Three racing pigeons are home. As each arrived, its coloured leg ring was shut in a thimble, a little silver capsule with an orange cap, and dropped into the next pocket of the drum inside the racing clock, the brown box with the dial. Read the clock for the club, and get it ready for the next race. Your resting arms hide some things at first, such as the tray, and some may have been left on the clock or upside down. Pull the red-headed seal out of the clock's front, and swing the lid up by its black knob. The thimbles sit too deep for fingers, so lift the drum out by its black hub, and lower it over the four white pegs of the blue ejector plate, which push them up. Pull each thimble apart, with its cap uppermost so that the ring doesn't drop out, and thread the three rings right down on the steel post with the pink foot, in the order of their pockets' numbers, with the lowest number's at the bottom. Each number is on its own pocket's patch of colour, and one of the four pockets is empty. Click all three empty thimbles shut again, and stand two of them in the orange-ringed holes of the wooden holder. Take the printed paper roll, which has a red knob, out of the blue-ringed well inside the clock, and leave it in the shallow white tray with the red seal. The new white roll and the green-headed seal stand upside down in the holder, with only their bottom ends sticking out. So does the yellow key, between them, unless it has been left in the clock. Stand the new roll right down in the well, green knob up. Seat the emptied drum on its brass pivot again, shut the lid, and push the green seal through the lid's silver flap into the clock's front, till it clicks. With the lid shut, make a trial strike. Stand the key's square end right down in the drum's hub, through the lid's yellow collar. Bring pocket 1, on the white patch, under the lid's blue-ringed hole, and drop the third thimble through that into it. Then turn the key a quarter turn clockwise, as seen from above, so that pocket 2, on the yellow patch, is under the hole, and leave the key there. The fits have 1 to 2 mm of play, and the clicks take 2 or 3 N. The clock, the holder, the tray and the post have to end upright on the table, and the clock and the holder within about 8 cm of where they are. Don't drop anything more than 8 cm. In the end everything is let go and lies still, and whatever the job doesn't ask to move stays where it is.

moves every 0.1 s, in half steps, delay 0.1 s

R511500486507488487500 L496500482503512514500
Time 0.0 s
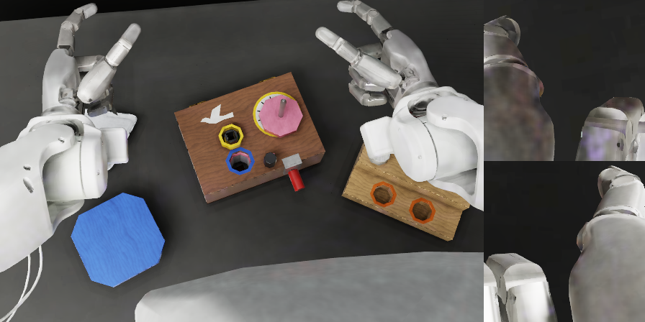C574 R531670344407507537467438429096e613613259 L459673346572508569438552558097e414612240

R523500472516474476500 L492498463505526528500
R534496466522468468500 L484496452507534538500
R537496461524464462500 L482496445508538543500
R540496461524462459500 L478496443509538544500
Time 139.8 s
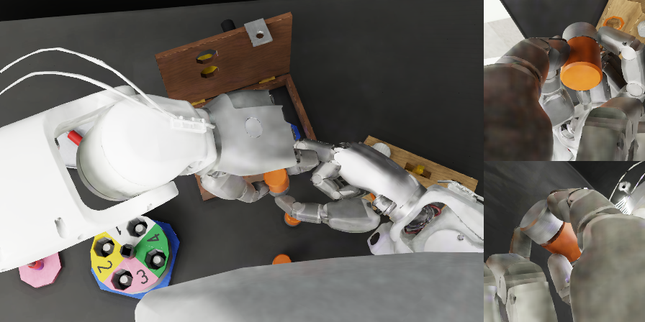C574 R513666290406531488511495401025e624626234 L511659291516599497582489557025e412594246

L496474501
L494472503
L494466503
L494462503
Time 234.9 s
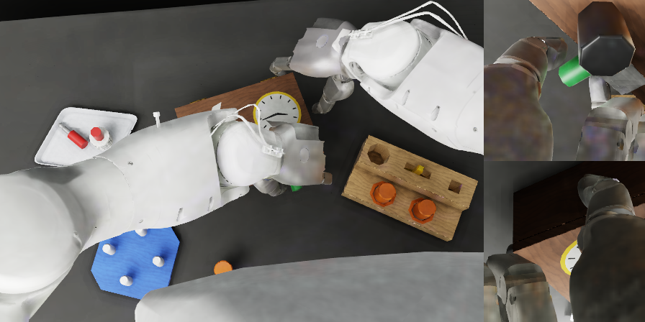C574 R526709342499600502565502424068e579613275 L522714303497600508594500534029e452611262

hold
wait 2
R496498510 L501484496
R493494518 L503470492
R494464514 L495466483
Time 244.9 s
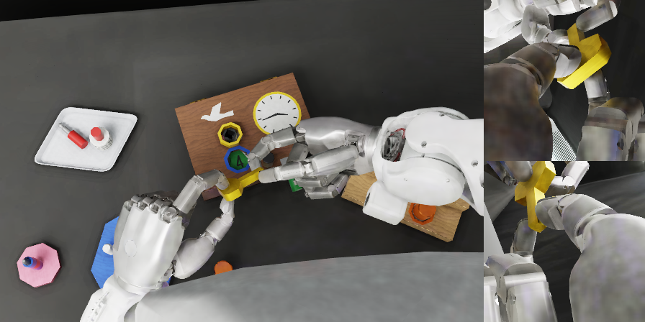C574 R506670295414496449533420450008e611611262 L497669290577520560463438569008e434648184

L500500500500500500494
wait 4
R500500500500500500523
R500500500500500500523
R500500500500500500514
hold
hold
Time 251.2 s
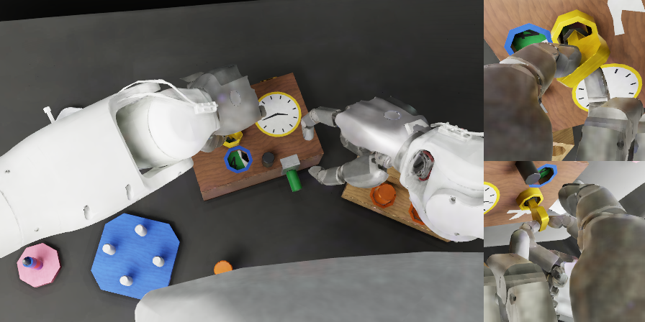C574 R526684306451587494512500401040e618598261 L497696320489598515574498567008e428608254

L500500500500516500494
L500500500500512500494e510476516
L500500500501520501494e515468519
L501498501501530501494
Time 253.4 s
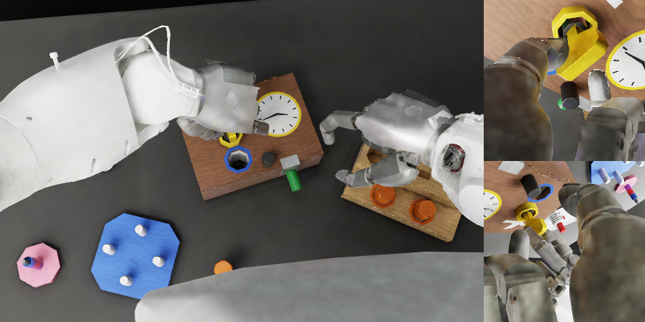C574 R539680304462592489535503406040e625591255 L497693319498598518597498522025e438595262

R592468491510456479500 L501448501
R589470491510458479500 L496470479496488496500
R585472492512460480500 L495490452489478491500
R567476494509468486500 L490508421480464486507
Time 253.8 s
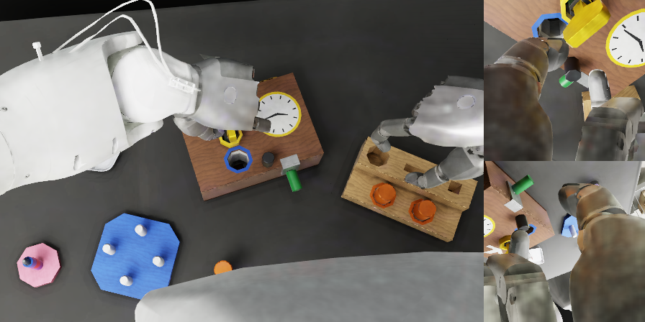C574 R558674301482598487565502424040e631585247 L498686313500599514595496530025e432589260

R551482495506476489500 L488520397475452483507
R525490497503488494500 L484526390472448483508e435506457
R506496500 L486524391473450481506e440512453
L488522394473452481507
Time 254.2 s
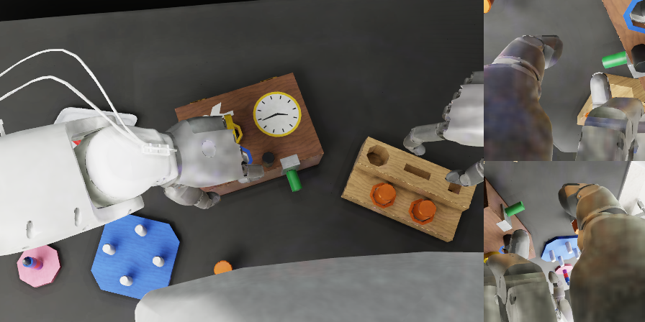C574 R564671300488599488573500431040e633584243 L496691290513599496577493564035e419591252

L488524394473452481505
L491542416478460486500
L492556441483468489500
L495556460489478491500
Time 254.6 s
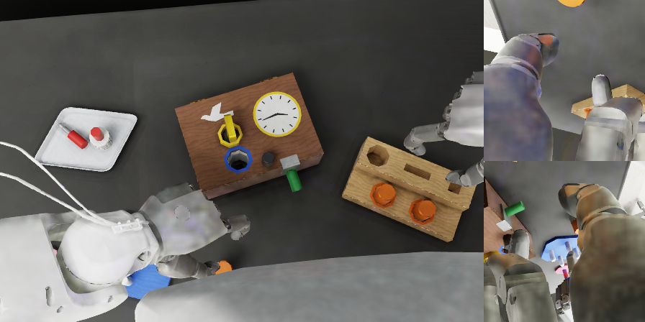C574 R565671300488599488573500431040e633584243 L494699272527595486553498585039e412597244

L496554476492486494500
L502530487496494499500
L501508496
hold
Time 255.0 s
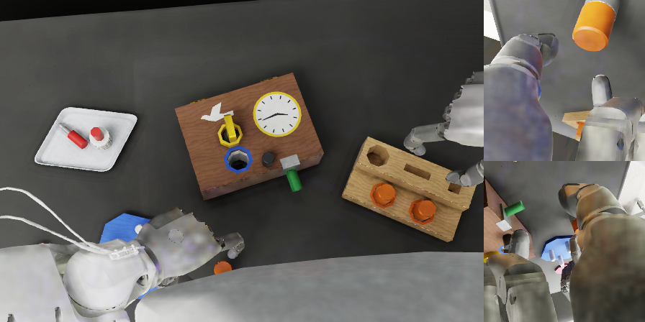C574 R565671300488599488573500431040e633584243 L494706268530594484547500588039e413604243

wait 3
L503512500
L503526500
L501526499
L501522499
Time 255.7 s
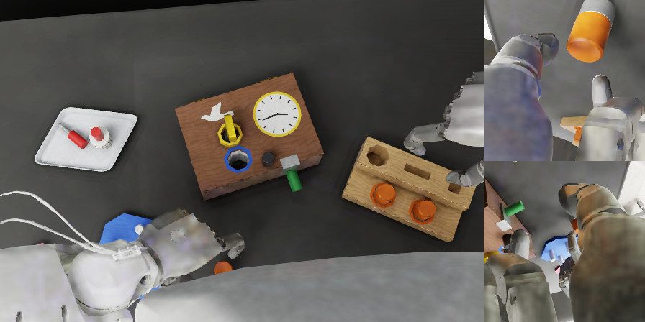C574 R565671300488599488573500431040e633584243 L494711269530594484547500588039e414606244

L503522500
L501524499
L501514499
L501504499
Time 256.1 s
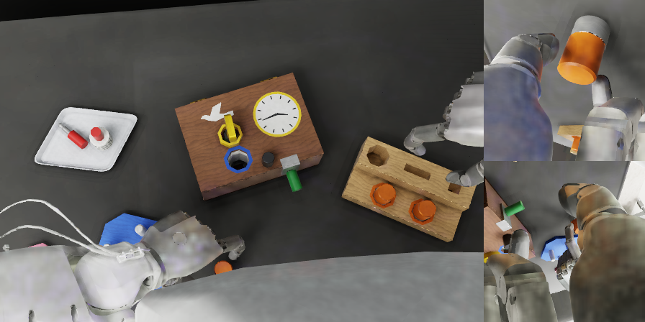C574 R564671300488599488573500431040e633584243 L494715269530594484548500588039e416609245

L500500500501500499460
L500500500501500499460
L500500500500500500477
L500500500500500500477
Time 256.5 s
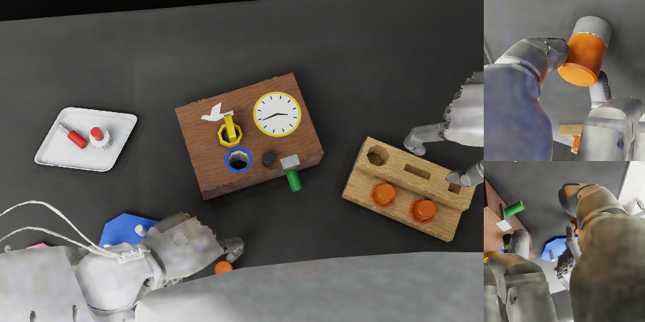C574 R564671300488599488573500431040e633584243 L494715269531594484548499588025e416609244

L497502500500500500477
L497500500
L500500500
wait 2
L499490499
L499478499
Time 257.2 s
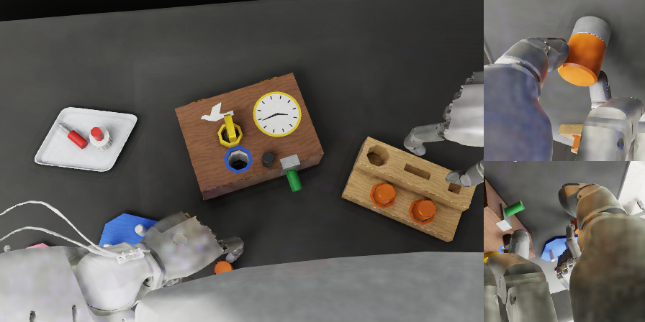C574 R564671300488599488573500431040e633584243 L494713268531594484548500588025e415607244

L499466504
L499458504
L500450514
L501446521
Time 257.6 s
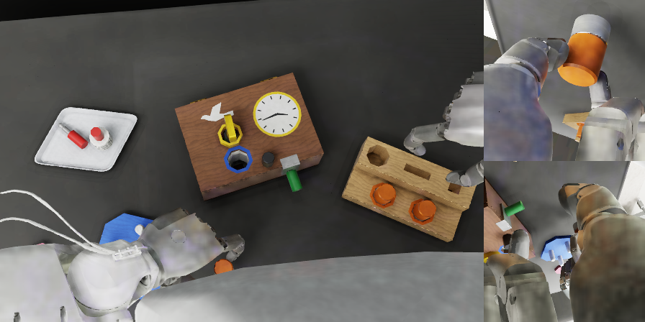C574 R564671300488599488573500431040e633584243 L495704270530594484548500588025e413602244

L507452538
L509460552
L518468581
L523476606
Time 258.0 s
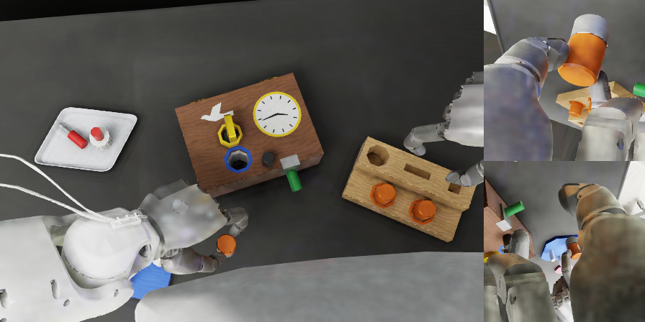C574 R564671300488599488573500431040e633584243 L497696285530594484547500588025e415598247

L526480612
L527480611
L518490578
L508500545
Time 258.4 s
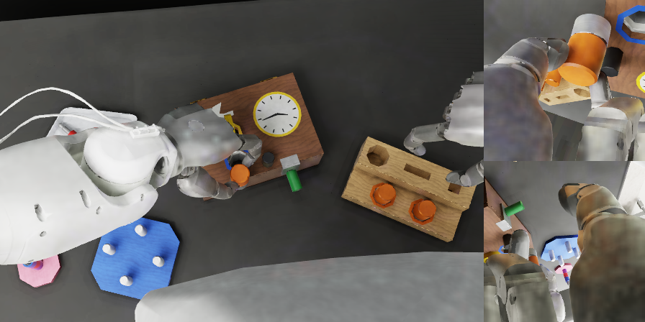C574 R564671300488599488573500431040e633584243 L501693305530594484547499588025e423599254

L498510535
L493516532
L496512516
hold
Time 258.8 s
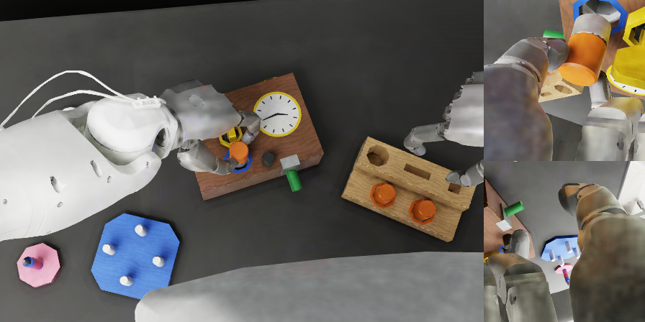C574 R564671300488599488573500431040e633584243 L500695310530594484547500588025e426601256

hold
hold
L504504501
L504508501
L503510500
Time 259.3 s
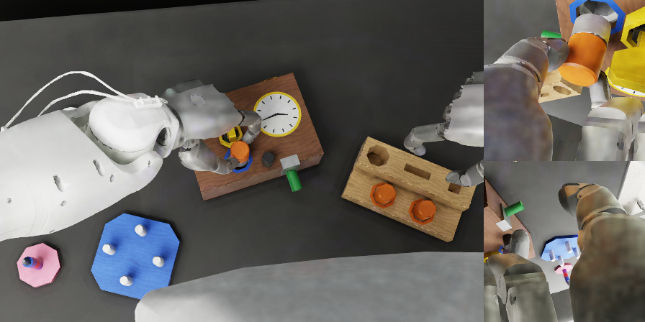C574 R564671300488599488573500431040e633584243 L501696310530594484547499588025e427602256

L500510500
L500510500
L500510500
L503510500
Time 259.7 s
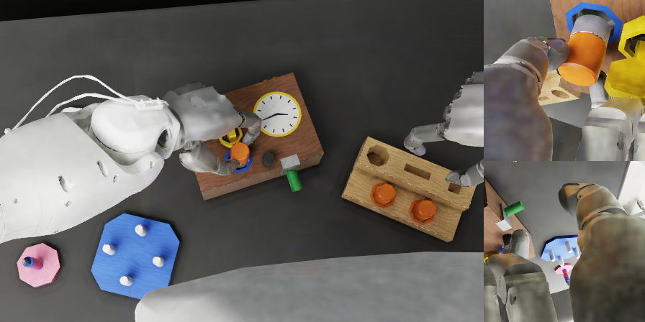C574 R564671300488599488573500431040e633584243 L500698311531594484547499588025e428603256

L501514499
L499516499
L500510500
L500514500
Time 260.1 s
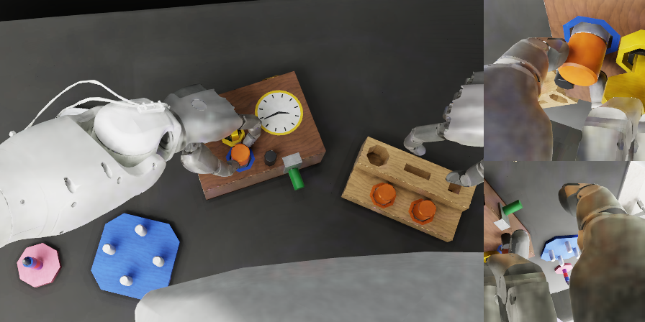C574 R564671300488599488573500431040e633584243 L501701311531594484547499588025e429605256

L499520499
L500512497500502500515
L501502499500502500515
L500500500500500500512
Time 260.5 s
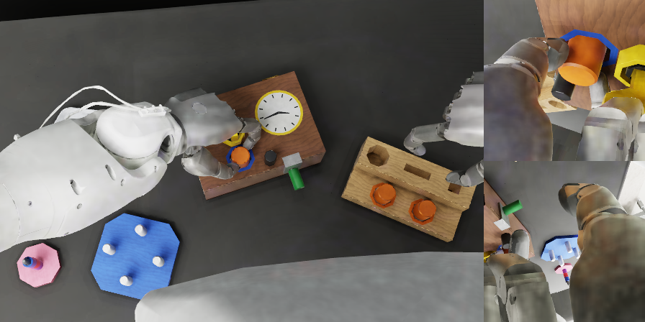C574 R564671300488599488573500431040e633584243 L501703310531594484548500588033e430606256

hold
hold
hold
hold
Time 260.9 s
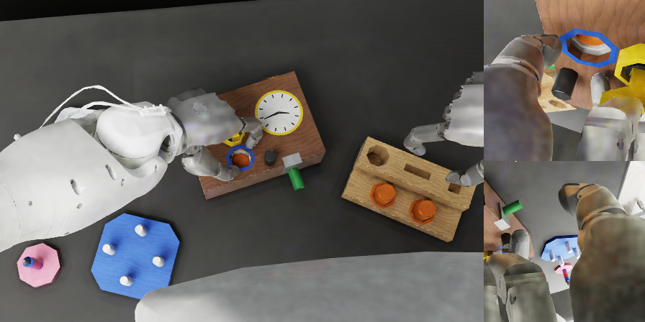C574 R564671300488599488573500431040e633584243 L501702310531594484548500588035e429605256

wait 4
L500486500
L500472500
L497456503
L499444501
L497444508499490507505
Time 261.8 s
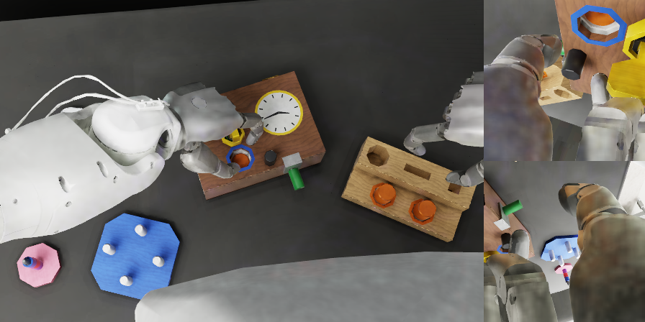C574 R564671300488599488573500431040e633584243 L501693310530594484547500589036e426599256

L494450511497480514505
L491464517496468524510
L488478523493458532509
L493490521493458535510
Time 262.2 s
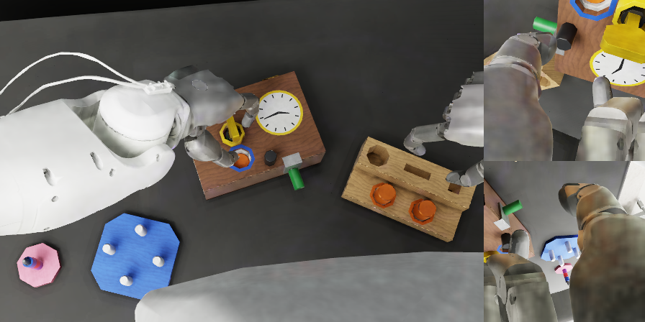C574 R564671300488599488573500431040e633584243 L499686314517598486524510596045e427594257

L494498520493458535507
L494508517493458532506
L494518517494460531500
L498518513496470524500e618428544
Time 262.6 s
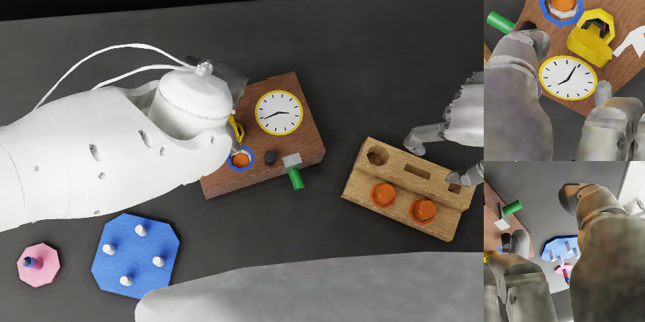C574 R564671300488599488573500431040e633584243 L496689317497598481487518597054e437590262

L503504517498482518500
L504500510498492510500
L504500501e523488503
Le510492502
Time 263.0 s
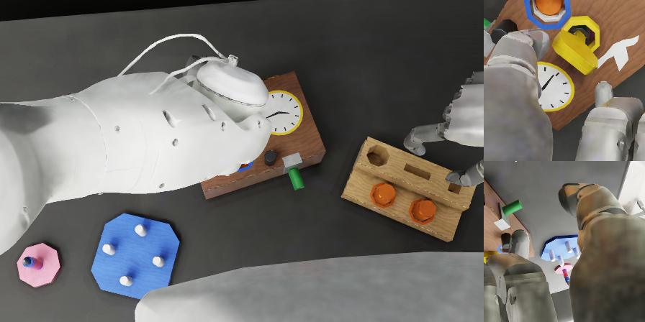C574 R564671300488599488573500431040e633584243 L496690319490597479478518596054e452582267

hold
hold
hold
L506512500503492500500
L510526499503482500500
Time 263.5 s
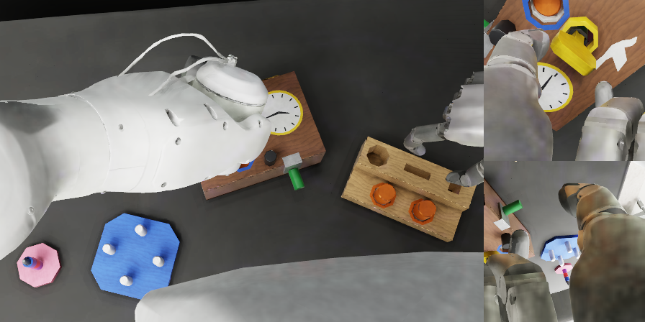C574 R564671300488599488573500431040e633584243 L496691320491598480475517595054e454582267

L509532497501488501500
L504530499
L501518499
L500504500e510498502
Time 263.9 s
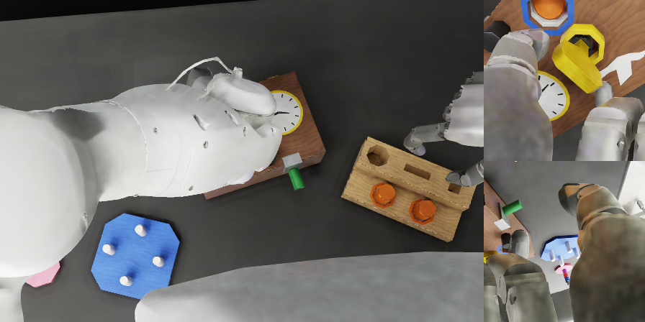C574 R564671300488599488573500431040e633584243 L497697319491598480470516594054e460583268

L500500500501500499460
L503500500501500499460
L500500500500500500464
L500500500500500500464
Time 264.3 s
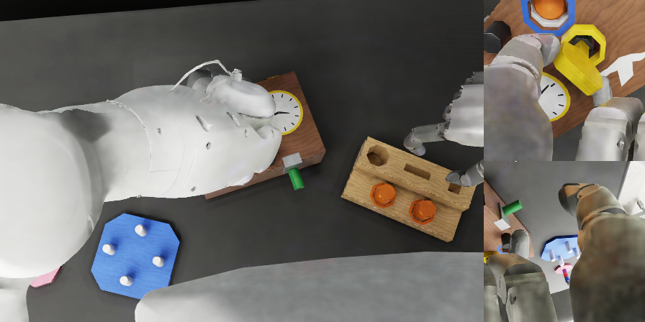C574 R564671300488599488573500431040e633584243 L497697319492598481470516594038e461583268

L500500500500500500464
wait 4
L499500501500512500490
L497500503499522499490
L497500503499530499490
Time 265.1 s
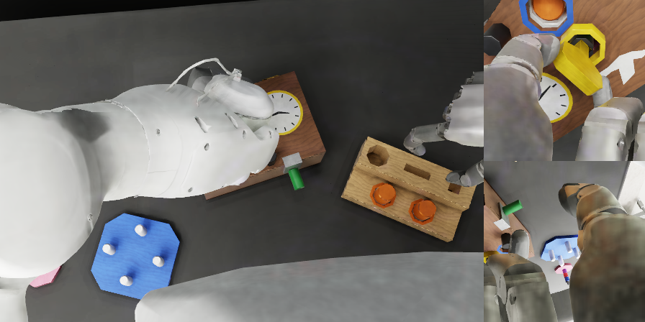C574 R564671300488599488573500431040e633584243 L497697320490598482481516597038e461582268

L500500503500536500490
L499500501500526500490
L500500500500514500490
L500500500500520500490
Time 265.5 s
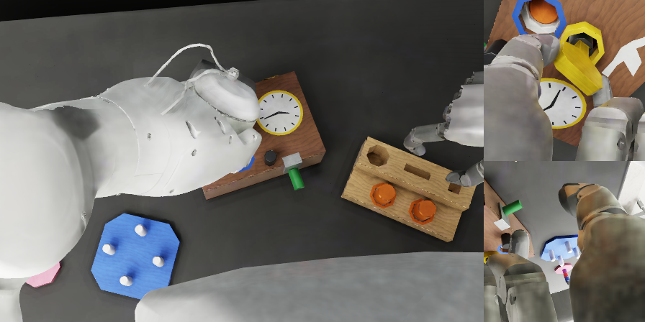C574 R564671300488599488573500431040e633584243 L497697320487598484500516599038e459582268

L499500501500530500490e480504500
L500500503500528500490e476508498
L499502501500526500490
L500500500500522500490
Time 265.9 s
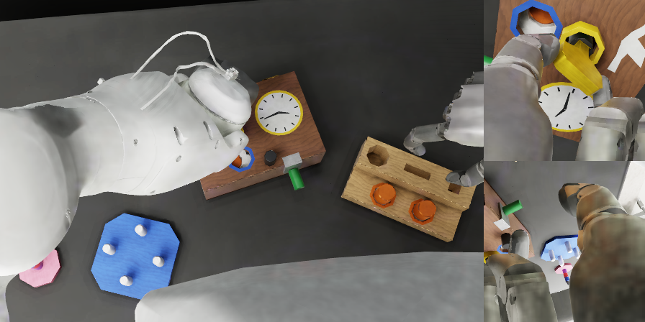C574 R564671300488599488573500431040e633584243 L497697320484598486519516597038e457582268

L500500500500516500490
L500500500500528500490e479510498
L501500501500540500490e476512498
L499502501499522499490
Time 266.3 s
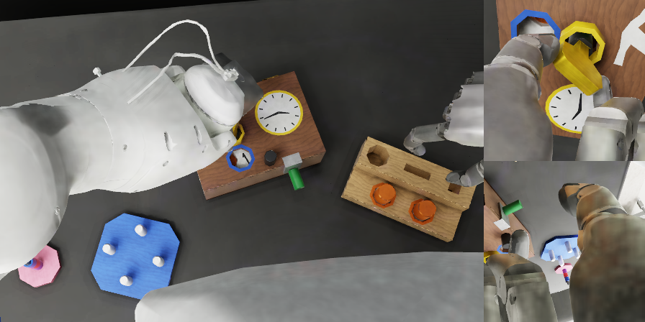C574 R564671300488599488573500431040e633584243 L497697320481598490539517590038e455583268

hold
L500500500500520500490
L500500500500538500490
L500500500500528500490e487510498
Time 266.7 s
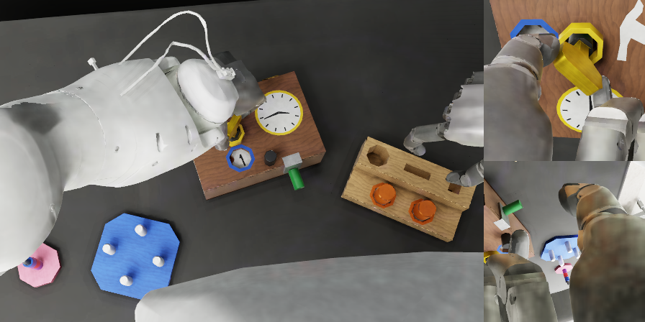C574 R564671300488599488573500431040e633584243 L497697320480598493554517583038e454584267

L500500500501514499490e482512498
L500502500501518499490
L501500501500530500490
L501500501500530500490
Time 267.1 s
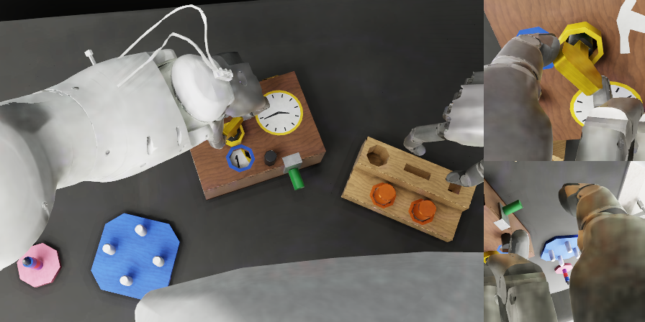C574 R564671300488599488573500431040e633584243 L497697321479598497569516571038e453585267

L500500500500526500490
L500500500500522500490e490512498
L501500501500518500490e487514498
L500502500500526500490
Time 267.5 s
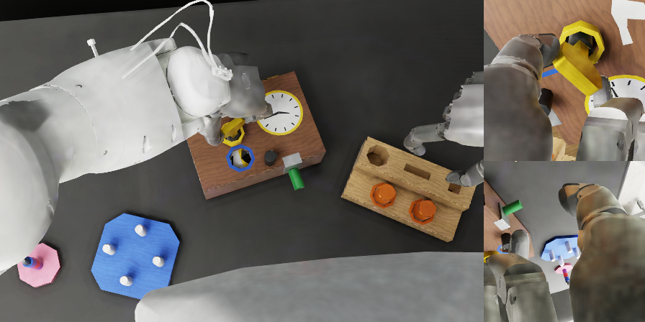C574 R564671300488599488573500431040e633584243 L497697321479598501580516557038e453587267

L501500501500538500490
L501500501500524500490
hold
L501500499500520500490
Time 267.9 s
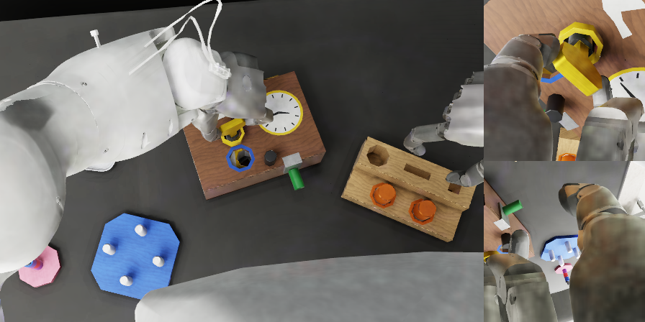C574 R564671300488599488573500431040e633584243 L497697321479598504587516546038e454589267

L503500500500540500490e503520500
L503502500500534500490e501522499
L500502500500520500490
L501500499500510500490
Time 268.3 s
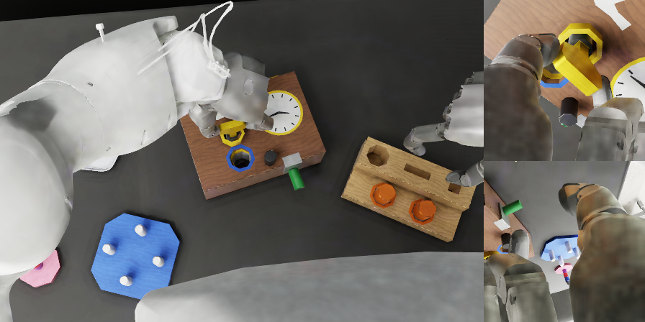C574 R564671300488599488573500431040e633584243 L497697321481598509596517524038e455591267

hold
hold
hold
L500500500500500500522
L500500500500500500522
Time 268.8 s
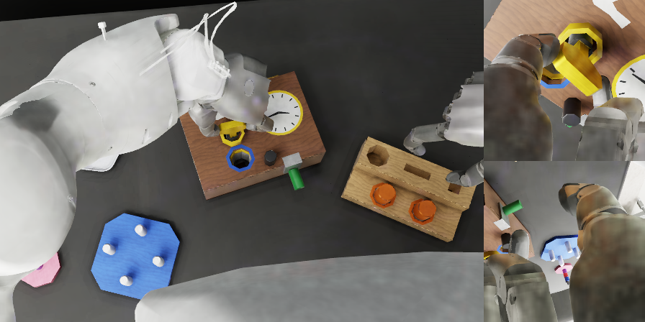C574 R564671300488599488573500431040e633584243 L497697321481598509596517523045e455591267

L500500500500500500519
hold
hold
hold
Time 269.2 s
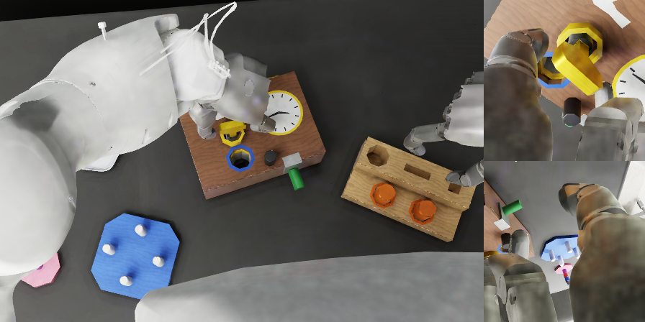C574 R564671300488599488573500431040e633584243 L497696321481598509596517523055e455590267

hold
L500486500
L500472500
L499466501
L497464500
L487468493
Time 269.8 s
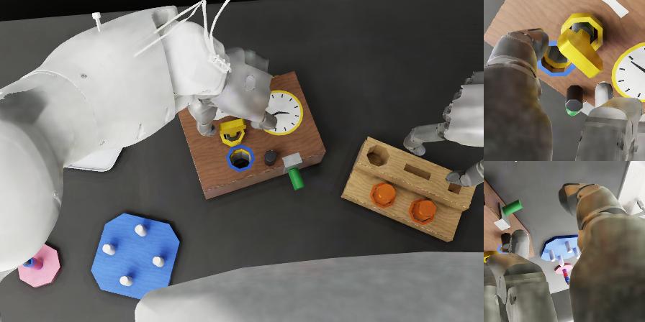C574 R564671300488599488573500431040e633584243 L497689320481598509596517523055e452584267

L480474486
L472476477
L466476471
L478486486
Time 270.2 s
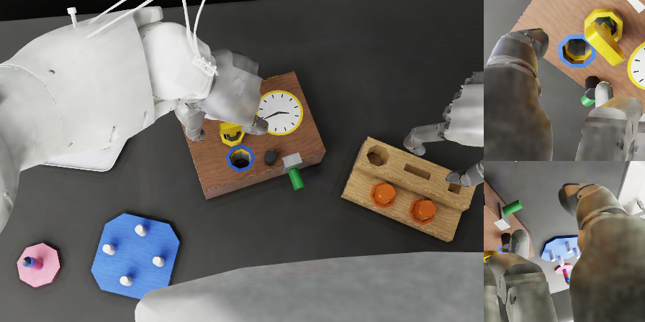C574 R564671300488599488573500431040e633584243 L492685315481598509596517523055e448579266

L494496500
hold
hold
hold
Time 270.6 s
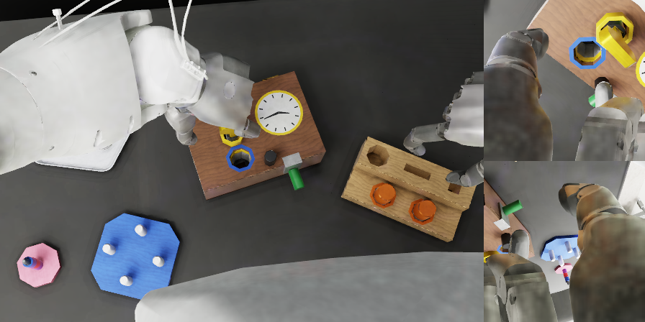C574 R564671300488599488573500431040e633584243 L491684315481598509596517523055e446577265

hold
hold
hold
hold
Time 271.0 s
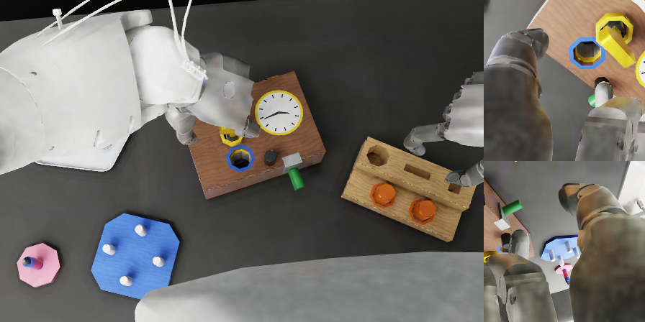C574 R564671300488599488573500431040e633584243 L491684315481598509596517523055e446577265

hold
hold
hold
hold
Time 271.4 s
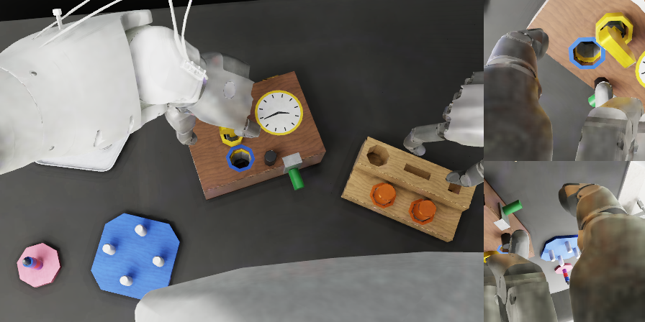C574 R564671300488599488573500431040e633584243 L491684315481598509596517523055e446577265

hold
hold
hold
hold
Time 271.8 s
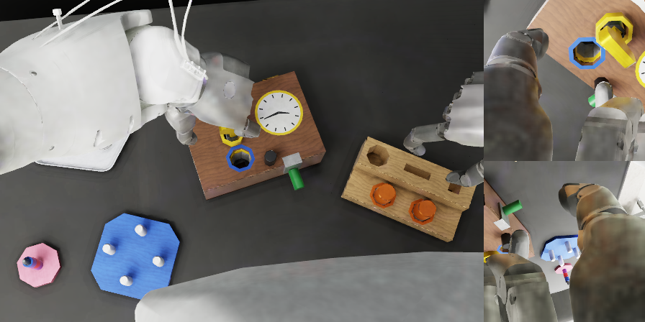C574 R564671300488599488573500431040e633584243 L491684315481598509596517523055e446577265

done
